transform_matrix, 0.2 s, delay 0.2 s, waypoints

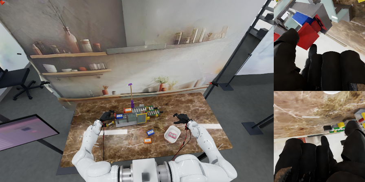R 463 -363 145, 15 80 -58, -98 18 0, 51, tips -8 -107 213, 5 -178 200, -24 -127 100, -12 -129 91, 9 -120 82. L 565 244 134, 8 -96 -28, 99 10 -3, 37, tips -29 117 205, -17 161 197, -28 125 101, -16 122 93, 2 118 86. Camera -85 28 1237, 66 -3 -75, -7 -100 -2
right matrix: -0.107 -0.983 0.150 0.463 -0.571 0.184 0.800 -0.363 -0.814 0.000 -0.581 0.145; gripper: 0.051; thumb: -0.008 -0.107 0.213; index: 0.005 -0.178 0.200; middle: -0.024 -0.127 0.100; ring: -0.012 -0.129 0.091; little: 0.009 -0.120 0.082
left matrix: -0.060 0.995 0.082 0.565 0.276 0.096 -0.956 0.244 -0.959 -0.034 -0.281 0.134; gripper: 0.037; thumb: -0.029 0.117 0.205; index: -0.017 0.161 0.197; middle: -0.028 0.125 0.101; ring: -0.016 0.122 0.093; little: 0.002 0.118 0.086

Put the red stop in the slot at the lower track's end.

right matrix: -0.105 -0.983 0.148 0.462 -0.570 0.182 0.802 -0.362 -0.815 0.000 -0.579 0.145; gripper: 0.054; thumb: -0.007 -0.107 0.213
left matrix: -0.060 0.994 0.087 0.565 0.269 0.100 -0.958 0.244 -0.961 -0.034 -0.273 0.132; gripper: 0.000
